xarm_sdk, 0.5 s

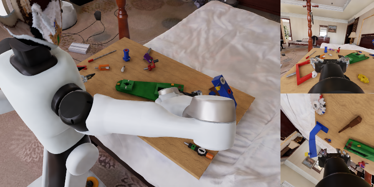R 566 -262 225, 88 7 -48, -35 78 -53, 53. L 340 286 198, 99 -3 -13, -2 -100 9, 101. Camera -198 -616 1003, 52 49 -70, 69 -72 0
right.set_servo_cartesian([566.4, -261.9, 225.3, -132.2, 44.7, -117.9])
right.set_gripper_position(450)
left.set_servo_cartesian([339.6, 286.0, 198.0, 143.5, -80.8, 34.9])
left.set_gripper_position(850)

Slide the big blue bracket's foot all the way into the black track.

right.set_servo_cartesian([576.2, -327.0, 239.8, -126.3, 41.9, -117.2])
right.set_gripper_position(455)
